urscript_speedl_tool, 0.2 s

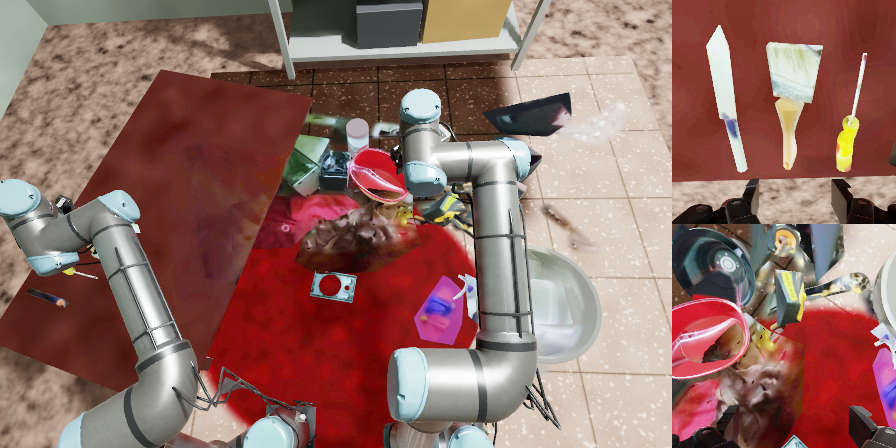R 129 857 484, 5 100 2, 55 -1 -84, 88. L -810 835 380, -47 87 17, -34 0 -94, 62. Camera 1266, -7 91 40, 100 8 0

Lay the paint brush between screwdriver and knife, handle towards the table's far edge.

halt
